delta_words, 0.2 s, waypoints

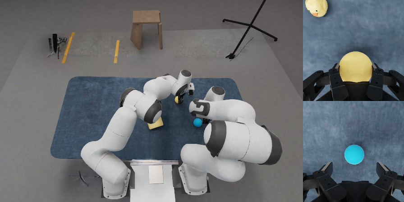R 356 1046 504, 0 100 1, 5 1 -100, 85. L 226 1146 706, 0 100 0, 5 0 -100, 51. Camera 1181, 0 86 52, 100 0 0

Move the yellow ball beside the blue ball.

R right 0 close 1 L up 2 away 1 tipaway 0 close 40
